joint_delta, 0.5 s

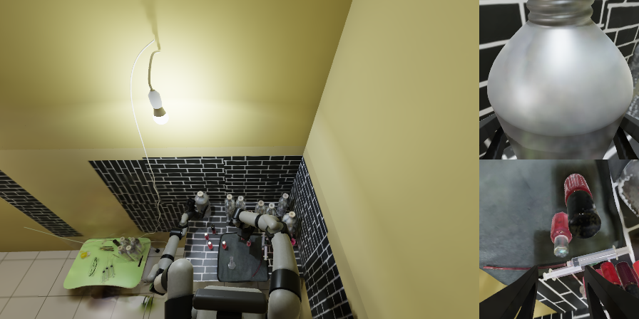R joints -70 0 -97 -58 63 66 -20, 410 -61 108, -11 -19 -97, 89 -46 -1, 41. L joints -5 31 -7 -77 27 -9 -32, 600 245 144, 85 -50 -17, -51 -86 1, 86. Camera -97 -24 1279, 70 3 -72, 5 -100 1

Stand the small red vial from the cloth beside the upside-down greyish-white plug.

R500499501500499499502499 L499501500501501506502477
